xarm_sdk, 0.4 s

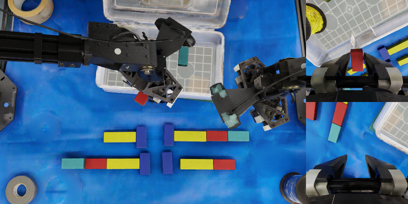R -10 -220 106, 0 2 -100, 92 39 1, 40. L 21 21 113, 0 0 -100, -56 -83 0, 26. Camera -159 6 787, 21 0 -98, 0 -100 0
right.set_servo_cartesian([-9.5, -219.7, 106.1, 179.4, -1.0, 113.0])
right.set_gripper_position(534)
left.set_servo_cartesian([21.1, 20.5, 112.8, -179.8, 0.1, -34.4])
left.set_gripper_position(351)

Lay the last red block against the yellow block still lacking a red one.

right.set_servo_cartesian([42.4, -193.7, 110.9, 179.4, -0.2, 125.2])
right.set_gripper_position(540)
left.set_servo_cartesian([-14.8, 67.0, 114.4, -180.3, -0.5, -48.2])
left.set_gripper_position(194)
